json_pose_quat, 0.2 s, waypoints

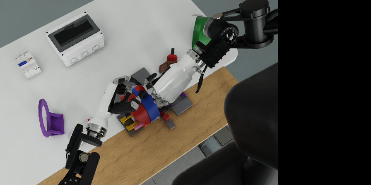R 345 5 335, 30 4 -95, -77 60 -21, 7, tips -108 120 150, -122 156 165, -106 114 121, -122 112 104, -143 110 95. L 351 40 376, -26 -90 35, 97 -25 9, 15, tips 48 118 186, 51 169 197, 52 125 145, 71 130 131, 93 133 126. Camera 27 244 1173, 36 -22 -91, -52 -85 0
{"right": {"position": [0.345, 0.005, 0.335], "rotation": [0.145, -0.443, 0.884, -0.047], "gripper": 0.007, "thumb": [-0.108, 0.120, 0.150], "index": [-0.122, 0.156, 0.165], "middle": [-0.106, 0.114, 0.121], "ring": [-0.122, 0.112, 0.104], "little": [-0.143, 0.110, 0.095]}, "left": {"position": [0.351, 0.040, 0.376], "rotation": [0.523, 0.472, 0.320, -0.633], "gripper": 0.015, "thumb": [0.048, 0.118, 0.186], "index": [0.051, 0.169, 0.197], "middle": [0.052, 0.125, 0.145], "ring": [0.071, 0.130, 0.131], "little": [0.093, 0.133, 0.126]}}

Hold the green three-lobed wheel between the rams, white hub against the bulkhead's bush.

{"right": {"position": [0.346, 0.005, 0.335], "gripper": 0.000}, "left": {"rotation": [0.523, 0.470, 0.321, -0.634], "gripper": 0.000}}
